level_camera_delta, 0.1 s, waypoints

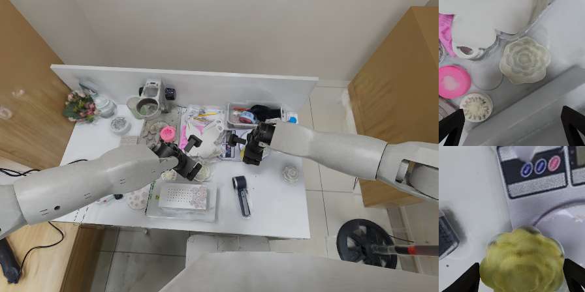R 129 849 329, -15 99 3, 23 1 97, 77. L -121 785 260, 15 97 19, 79 0 -61, 89. Base. Head 0 66. Camera 935, 0 92 40, 100 -1 0

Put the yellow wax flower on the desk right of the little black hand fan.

R522499484501500500459 L506500523505491499500 B500500500
